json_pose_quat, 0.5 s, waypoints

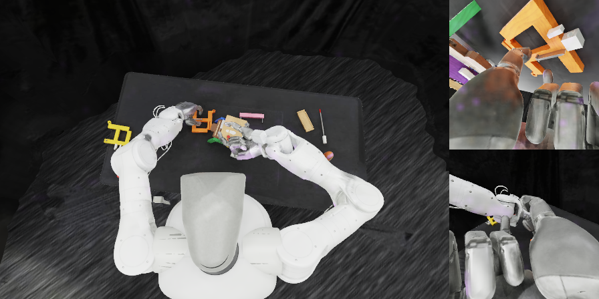R 427 -10 305, 55 81 21, 62 -57 54, 32, tips -46 -75 199, -44 -115 199, -24 -78 98, -3 -82 92, 18 -87 80. L 589 114 32, 0 -34 -94, 100 -1 0, 35, tips -46 71 198, -46 114 198, -25 75 101, -5 78 96, 15 80 86. Camera 42 -27 1288, 30 1 -96, 2 -100 -1
{"right": {"position": [0.427, -0.010, 0.305], "rotation": [0.151, -0.447, -0.440, -0.764], "gripper": 0.032, "thumb": [-0.046, -0.075, 0.199], "index": [-0.044, -0.115, 0.199], "middle": [-0.024, -0.078, 0.098], "ring": [-0.003, -0.082, 0.092], "little": [0.018, -0.087, 0.080]}, "left": {"position": [0.589, 0.114, 0.032], "rotation": [0.123, 0.699, 0.694, -0.122], "gripper": 0.035, "thumb": [-0.046, 0.071, 0.198], "index": [-0.046, 0.114, 0.198], "middle": [-0.025, 0.075, 0.101], "ring": [-0.005, 0.078, 0.096], "little": [0.015, 0.080, 0.086]}}

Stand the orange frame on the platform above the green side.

{"right": {"rotation": [0.152, -0.450, -0.436, -0.764], "gripper": 0.034, "thumb": [-0.046, -0.076, 0.199], "index": [-0.043, -0.114, 0.199]}, "left": {"position": [0.590, 0.109, 0.015], "rotation": [0.124, 0.699, 0.694, -0.124], "gripper": 0.038, "thumb": [-0.046, 0.072, 0.198], "index": [-0.045, 0.114, 0.198], "little": [0.015, 0.081, 0.086]}}
